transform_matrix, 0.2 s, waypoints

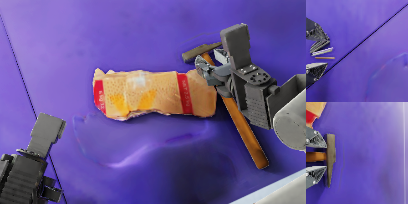R 447 -227 29, 71 -1 -70, -1 -100 1, 39. L 316 234 34, 10 9 -99, -65 -75 -13, 45. Camera 152 52 847, 29 -13 -95, -40 -92 0
right matrix: 0.699 -0.015 0.715 0.447 -0.006 -1.000 -0.014 -0.227 0.715 0.006 -0.699 0.029; gripper: 0.039
left matrix: 0.754 -0.648 0.104 0.316 -0.656 -0.750 0.087 0.234 0.022 -0.134 -0.991 0.034; gripper: 0.045

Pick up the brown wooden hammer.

right matrix: 0.699 -0.017 0.715 0.447 -0.009 -1.000 -0.015 -0.227 0.715 0.004 -0.699 0.021; gripper: 0.000
left matrix: 0.749 -0.654 0.108 0.318 -0.663 -0.740 0.113 0.235 0.006 -0.156 -0.988 0.030
